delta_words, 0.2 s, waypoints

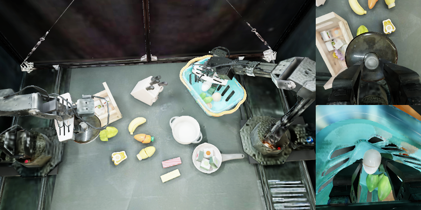R 225 933 538, 13 97 22, 89 -1 -46, 36. L -262 766 272, 29 95 7, 20 1 -98, 26. Camera 973, 0 91 42, 100 0 0

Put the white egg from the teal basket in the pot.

R left 3 up 4 away 3 tipleft 1 close 6 L right 0 tipaway 0 close 5
